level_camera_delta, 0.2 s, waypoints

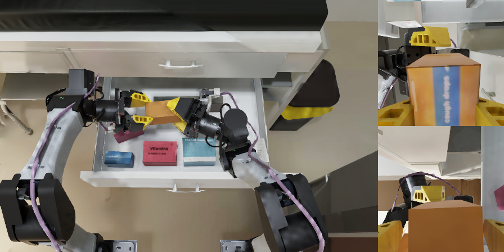R -40 710 319, -92 0 39, 0 100 1, 74. L -103 698 313, 96 25 10, -10 -2 99, 41. Camera 920, 1 93 36, 100 -1 0

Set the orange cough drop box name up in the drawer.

R536507483498504496501 L499500502508502503459
